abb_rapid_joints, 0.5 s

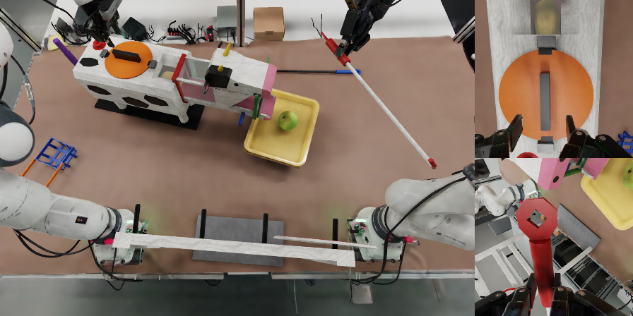R joints -34 15 50 -82 39 61 2, 407 -269 527, -67 50 -54, 13 -64 -76, 20. L joints -11 4 1 -90 -3 97 97, 583 441 434, 0 0 -100, -97 25 0, 51. Camera -85 10 1040, 35 2 -94, 0 -100 -2
T_ROB_R: MoveAbsJ [-34.4,14.7,50.2,-82.0,39.0,61.0,2.3], vmax, fine, tool0;
T_ROB_R: g_MoveTo 20.4;
T_ROB_L: MoveAbsJ [-11.1,3.9,1.5,-90.2,-2.8,97.2,97.1], vmax, fine, tool0;
T_ROB_L: g_MoveTo 50.9;

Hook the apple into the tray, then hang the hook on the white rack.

T_ROB_R: MoveAbsJ [-30.5,16.4,53.6,-76.9,40.1,60.9,-10.2], vmax, fine, tool0;
T_ROB_R: g_MoveTo 0.0;
T_ROB_L: g_MoveTo 50.5;
